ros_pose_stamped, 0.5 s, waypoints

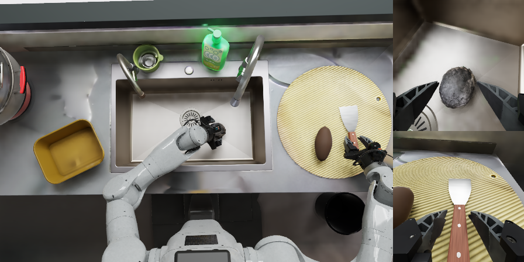R 342 -601 208, 72 3 -70, 4 -100 0, 49. L 403 -78 26, 18 -47 -86, -94 -34 -1, 79. Camera 303 -2 1316, 8 1 -100, -2 -100 -1
right_pose: {position: {x: 0.3422, y: -0.6012, z: 0.2077}, orientation: {x: -0.921, y: -0.020, z: -0.390, w: 0.010}}
right_gripper: {position: 0.0489}
left_pose: {position: {x: 0.4028, y: -0.0780, z: 0.0261}, orientation: {x: 0.788, y: -0.557, z: 0.216, w: 0.146}}
left_gripper: {position: 0.0788}

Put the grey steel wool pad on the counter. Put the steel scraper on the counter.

right_pose: {position: {x: 0.3422, y: -0.6012, z: 0.2057}, orientation: {x: -0.921, y: -0.017, z: -0.388, w: 0.005}}
right_gripper: {position: 0.0000}
left_pose: {position: {x: 0.4029, y: -0.0791, z: 0.0243}, orientation: {x: 0.792, y: -0.553, z: 0.211, w: 0.147}}
left_gripper: {position: 0.0245}
